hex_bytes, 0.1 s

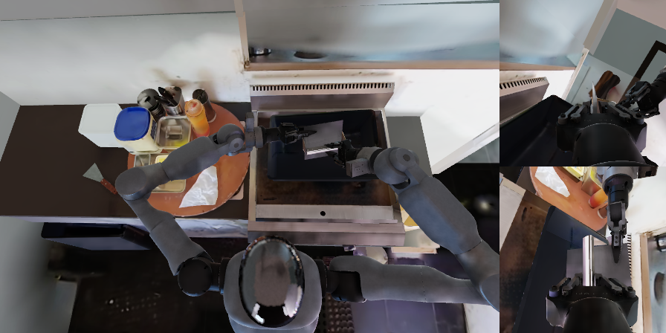R 202 953 426, -43 73 53, -11 -63 77, 21. L 158 928 487, 99 7 12, 14 -47 -87, 18. Camera 1297, -7 93 36, 100 7 0

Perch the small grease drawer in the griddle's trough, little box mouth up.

800800800800800800FFF8027F68018047F77F2FFF
